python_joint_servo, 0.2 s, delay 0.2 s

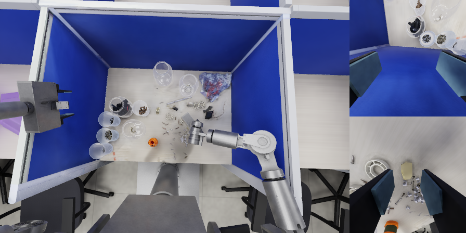R joints -15 99 -27 -65 -94 -61 -49, 388 -147 57, 1 0 -100, -79 -62 -1, 39. L joints -74 99 119 -108 -32 -50 -47, 452 372 420, 29 -3 -96, -96 -1 -29, 82. Camera 343 -50 982, 12 0 -99, 2 -100 0
right.servo_j([-0.259, 1.736, -0.476, -1.142, -1.645, -1.072, -0.850])
right.gripper.move(0.039)
left.servo_j([-1.287, 1.723, 2.085, -1.892, -0.550, -0.876, -0.826])
left.gripper.move(0.082)

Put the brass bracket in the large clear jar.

right.servo_j([-0.293, 1.800, -0.526, -1.105, -1.710, -1.089, -0.833])
